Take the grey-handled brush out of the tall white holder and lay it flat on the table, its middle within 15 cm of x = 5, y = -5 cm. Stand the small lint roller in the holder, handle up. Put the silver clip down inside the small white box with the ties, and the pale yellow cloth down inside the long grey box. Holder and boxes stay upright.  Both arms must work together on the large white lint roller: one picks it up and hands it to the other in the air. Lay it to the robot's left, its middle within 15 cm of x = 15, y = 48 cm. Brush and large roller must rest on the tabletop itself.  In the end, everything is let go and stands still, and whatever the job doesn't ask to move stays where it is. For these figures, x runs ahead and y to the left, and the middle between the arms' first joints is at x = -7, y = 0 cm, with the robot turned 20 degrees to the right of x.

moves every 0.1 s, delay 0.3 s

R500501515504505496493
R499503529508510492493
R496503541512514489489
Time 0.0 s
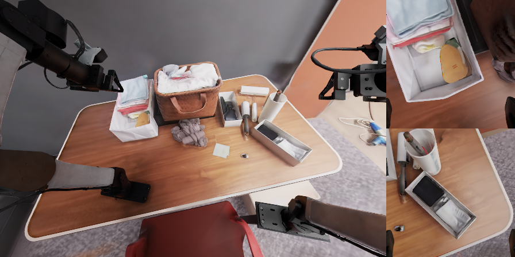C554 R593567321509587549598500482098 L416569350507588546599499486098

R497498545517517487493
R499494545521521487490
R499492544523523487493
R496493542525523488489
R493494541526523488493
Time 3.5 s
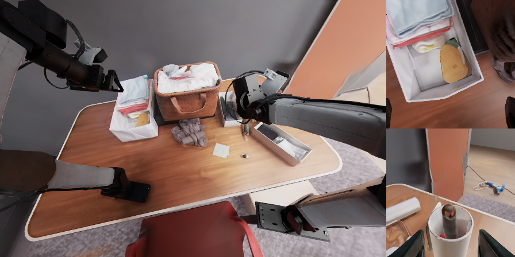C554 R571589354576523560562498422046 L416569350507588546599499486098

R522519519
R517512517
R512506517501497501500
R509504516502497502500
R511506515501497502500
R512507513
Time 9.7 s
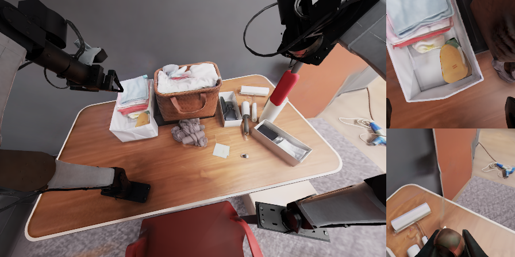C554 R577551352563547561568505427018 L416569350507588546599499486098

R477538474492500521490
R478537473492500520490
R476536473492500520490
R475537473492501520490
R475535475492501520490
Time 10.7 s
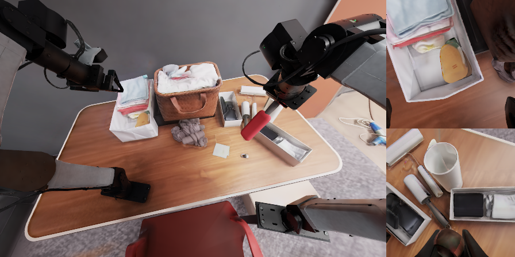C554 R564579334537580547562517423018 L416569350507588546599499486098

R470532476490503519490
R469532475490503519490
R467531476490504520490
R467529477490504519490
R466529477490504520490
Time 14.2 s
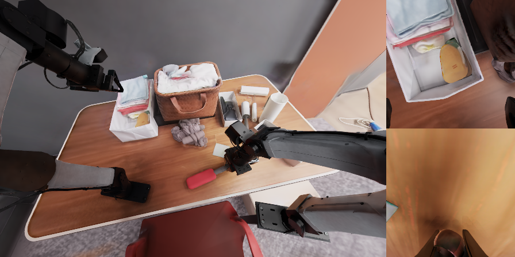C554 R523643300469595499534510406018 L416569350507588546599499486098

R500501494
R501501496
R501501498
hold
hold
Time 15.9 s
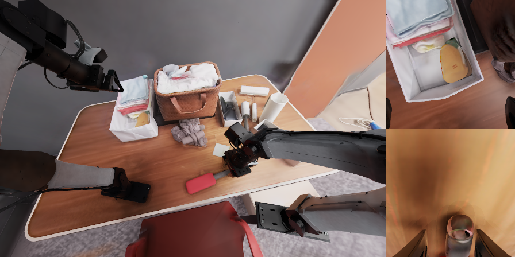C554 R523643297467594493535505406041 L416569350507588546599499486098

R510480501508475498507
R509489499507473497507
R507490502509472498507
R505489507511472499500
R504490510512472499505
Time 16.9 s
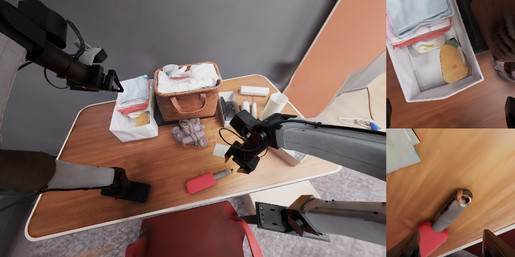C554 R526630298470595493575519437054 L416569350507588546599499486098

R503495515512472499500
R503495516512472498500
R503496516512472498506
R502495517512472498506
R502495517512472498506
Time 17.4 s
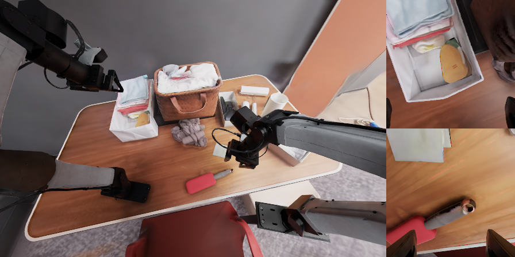C554 R527629301471596495591526467059 L416569350507588546599499486098

R502495517512471499500
R501496518512471499505
R501496518511471499500
R500496519512471498505
R500495519512472499500
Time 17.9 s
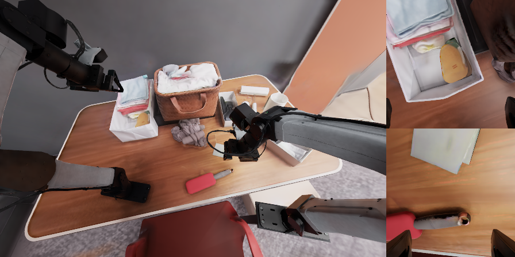C554 R528628304473596498596527502069 L416569350507588546599499486098

R500495519512472499505
R500495520512472499500
R499495521512472499505
R499494521513471499500
R498494521513471499500
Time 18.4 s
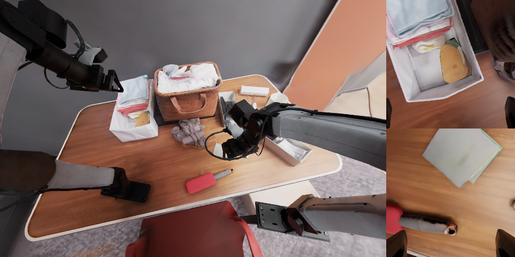C554 R528628308475597500590523537076 L416569350507588546599499486098

R498494521513471499500
R498494521512472499506
R498493521512472500506
R498494518510480500500
R498494517510481500500
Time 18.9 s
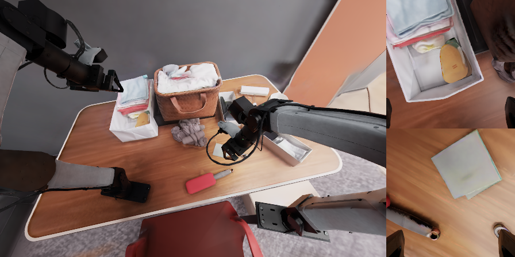C554 R528627312476597502572516567081 L416569350507588546599499486098

R497494517510480500500
R497493517509482500500
R497493518510481500506
R497493519510480500506
R498494517509482500500
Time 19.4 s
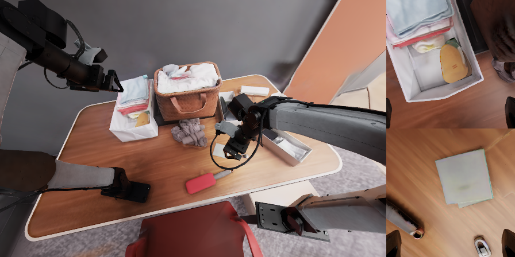C554 R527626315476597504552509585086 L416569350507588546599499486098

R498495515507488501500
R499496512505493501500
R499496511504497501500
R499496511503498501500
R498496510503499501500
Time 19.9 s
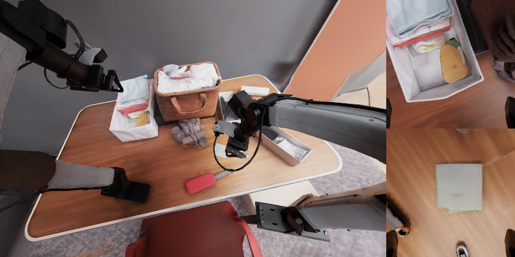C554 R527625317475597506535503594091 L416569350507588546599499486098

R498497509
R499498505
R500500503
hold
hold
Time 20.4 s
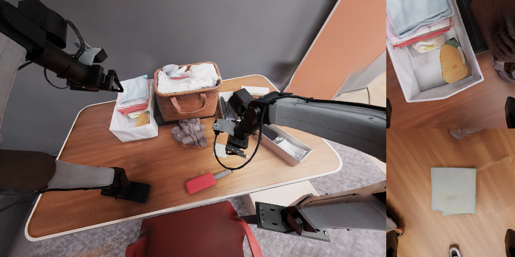C554 R526624320475596508532501595091 L416569350507588546599499486098

hold
hold
R496514501
R493528503
R491538502
R494533499
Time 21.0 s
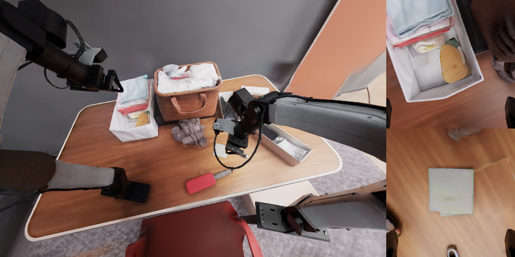C554 R526624320474596509532500595091 L416569350507588546599499486098

R492527499
R492522501
R492523499
R494522496
R495518496
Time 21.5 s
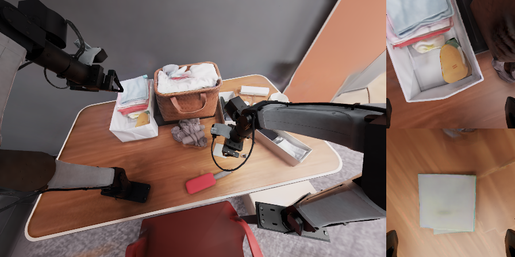C554 R524634322474596508532500595091 L416569350507588546599499486098

R496515496
R497515495
R497515494
R497516493
R498515493
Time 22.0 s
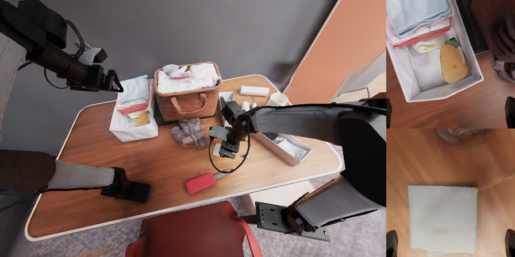C554 R522640324474596510532499595091 L416569350507588546599499486098

R499512492
R500509491
R500507491
R500507491
R501507490
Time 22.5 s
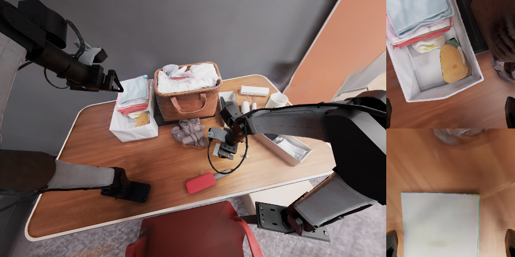C554 R521643324473596510532499595091 L416569350507588546599499486098

R501507490497501499500
R501506492
R501503496
R500501498
hold
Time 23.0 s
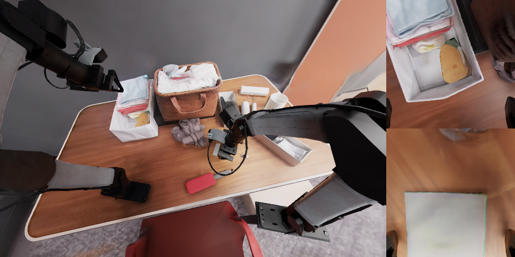C554 R521644323474596509532500595091 L416569350507588546599499486098

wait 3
R501502499
R501503499
R500503500500499500495
R500503499500499500495
R501503499500499500493
R501503499500499499493
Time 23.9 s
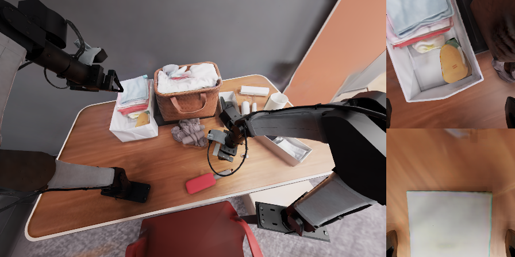C554 R521645322474596509533500594090 L416569350507588546599499486098

R501503499500499499493
R502503499500499499493
R502503499500500499493
R502503499499500499493
R502503499499500499493
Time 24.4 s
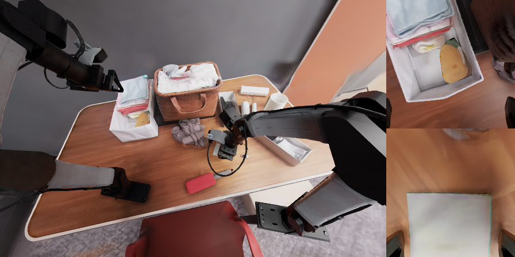C554 R521645323473596509533500594078 L416569350507588546599499486098

R503503499499500499493
R502502498499500499493
R503502498499500499493
R503502498499500499495
R502502499499500499495
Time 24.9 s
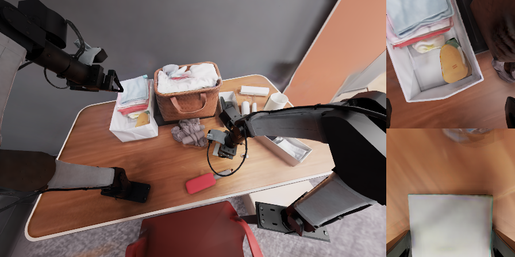C554 R521645323473596509533500595067 L416569350507588546599499486098

R508484496498501498506
R514466493497502498500
R524454496496509499500
R529445504497516501500
R530452513498522504500
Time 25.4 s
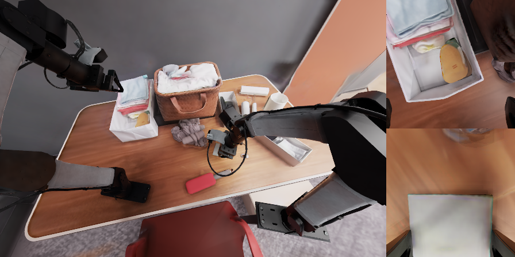C554 R521645322474596508533501595066 L416569350507588546599499486098

R529465513497525504500
R527475509495526504500
R525475508496527505500
R523471510498528506500
R522468511500528506500
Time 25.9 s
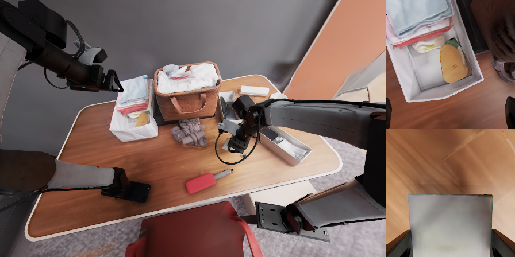C554 R534634323478597506552506585066 L416569350507588546599499486098

R521467509500528506500
R521467508500528506500
R521468506500529505500
R521468505500529505500
R521468504500529504500
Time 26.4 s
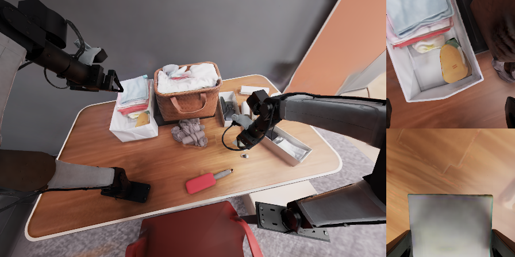C554 R544631324480598506575511565066 L416569350507588546599499486098

R522468503500529504500
R522468503501529503500
R523469502501529502500
R524469501501529501500
R525470501500529501500
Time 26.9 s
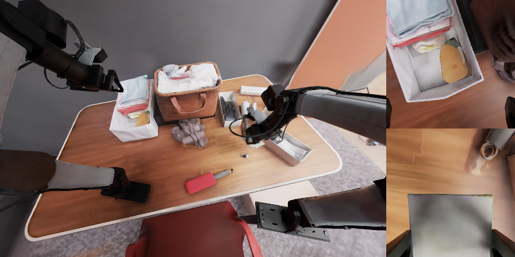C554 R554626324481598507593516532066 L416569350507588546599499486098

R526471501500530501500
R526471500500530500500
R526473500500529499500
R526473500500529499500
R528475500500529498500
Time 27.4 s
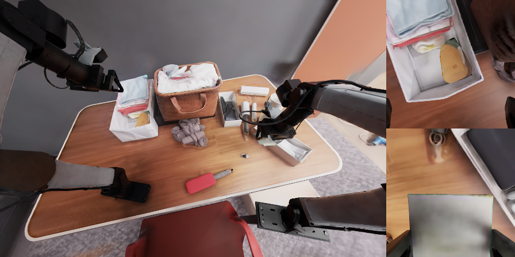C554 R564621323484598507599516498066 L416569350507588546599499486098

R529477500500529498500
R530479500499529498500
R530481500498529498500
R532485501497529497500
R534489501495529497500
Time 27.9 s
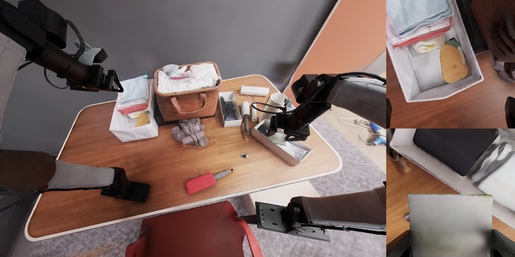C554 R574617322489599506592513464066 L416569350507588546599499486098

R536493500495529497500
R537494500495528496500
R530506499496523497500
R522515500498517497500
R515520501500513497500
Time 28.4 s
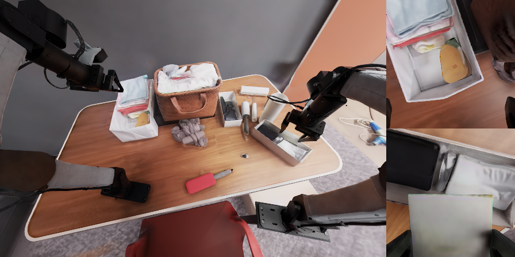C554 R586617322494600501575505434066 L416569350507588546599499486098

R510513502502509498500
R509509506504506498500
R508507507505504497500
R507509506504503498500
R506508505503503498500
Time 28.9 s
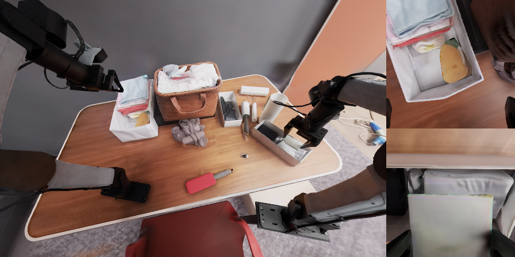C554 R591625319495600494563499423066 L416569350507588546599499486098

R506505506503503498500
R506503506504503498500
R506503505504503498500
R505503505503503499500
R505503505503503499500
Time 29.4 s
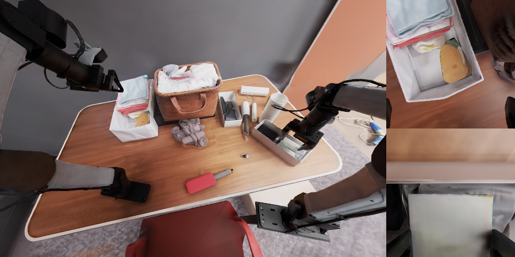C554 R592631320495600495562499422066 L416569350507588546599499486098

R505500505503503499500
R504498504503503499500
R504497504502503499500
R504497503502503500500
R503497503502502500500
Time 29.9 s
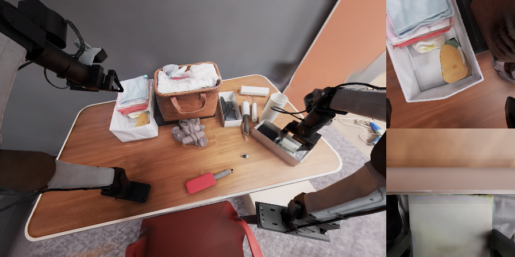C554 R593633320496600496562499422066 L416569350507588546599499486098

R503497503502502500500
R503496503
R502497502
R501497502
R501497501
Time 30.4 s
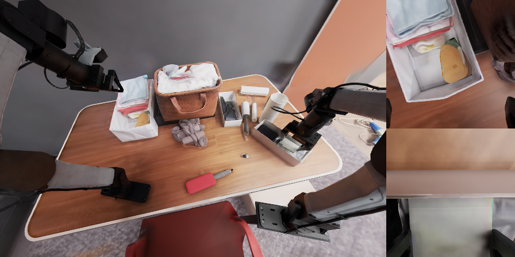C554 R593634321497600497562500421066 L416569350507588546599499486098

R500497501
R500497501
R500497501
R500497501
R500497501
R500497501
R500498501
R500498501
R500498500
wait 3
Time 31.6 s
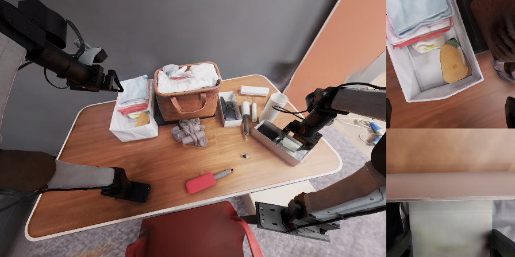C554 R594633321497600498560500420066 L416569350507588546599499486098

hold
hold
hold
hold
hold
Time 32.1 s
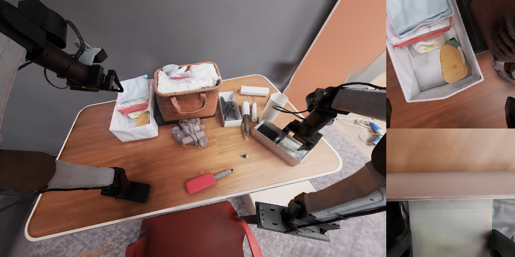C554 R594633321497600498560500420066 L416569350507588546599499486098

hold
R500500500500500500517
R500500501500500500517
R500500500500500500510
hold
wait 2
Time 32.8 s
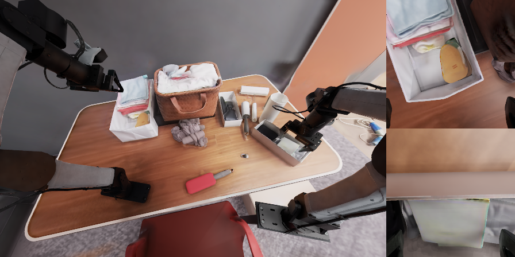C554 R594633321497600498560500420082 L416569350507588546599499486098

R501483501
R501465502
R508450509504499497500
R513445512505498495500
R521450517506495493491
R528456524507493490491
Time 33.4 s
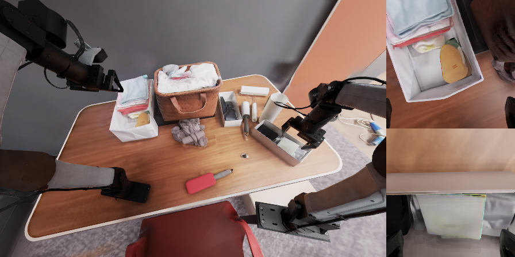C554 R594626323498600500560502420082 L416569350507588546599499486098

R528461532508491487489
R524466540508489486494
R516473548508487486491
R509476554508486486494
R499482553508485487491
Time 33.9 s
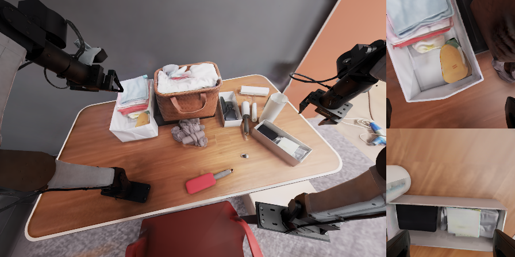C554 R602604334507598517564508424070 L416569350507588546599499486098

R495487552507486488494
R494491549507488489500
R498497537504492492500
R494501538505492493494
R491502541505491493494
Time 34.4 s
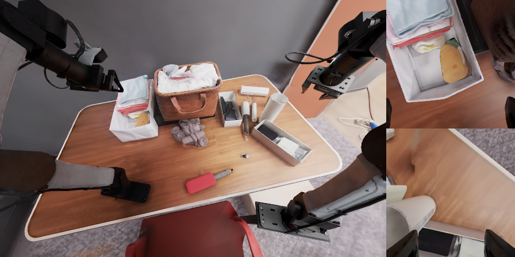C554 R604591351517593532576508436056 L416569350507588546599499486098

R485501549506490492500
R481504553506489492494
R479509552506489492494
R479512550505490492500
R479518549504490492494
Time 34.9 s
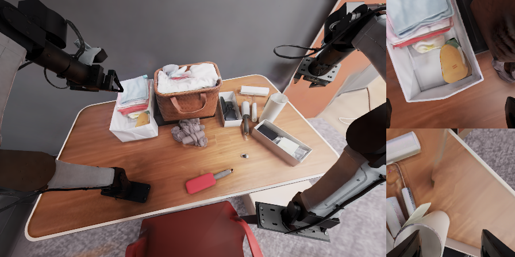C554 R599587366520589541585506447049 L416569350507588546599499486098

R478522548504491492494
R478527546503491493500
R486521535502494494500
R487524533502494494495
R487529532501495494495
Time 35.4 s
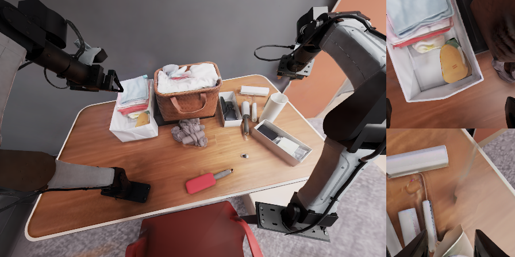C554 R590590379519586547591503458040 L416569350507588546599499486098

R483536535500494494500
R483546534498493494500
R485551529496494494500
R490548524497495494500
R493536521499496495500
